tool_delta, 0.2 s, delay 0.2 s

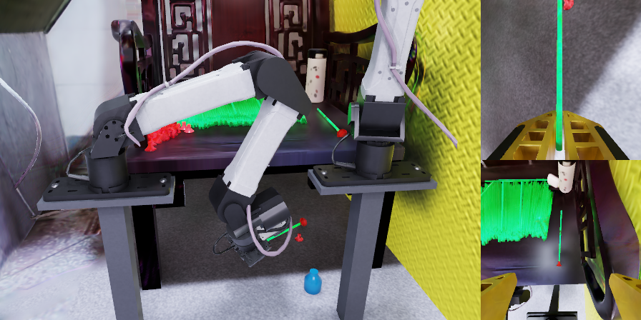R 254 -18 890, -5 87 50, 100 1 8, 94. L 27 545 742, 14 75 65, 61 45 -66, 4. Camera 638, 0 39 92, 100 0 0

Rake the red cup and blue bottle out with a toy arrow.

R500500500500500500500 L488498566524501504496
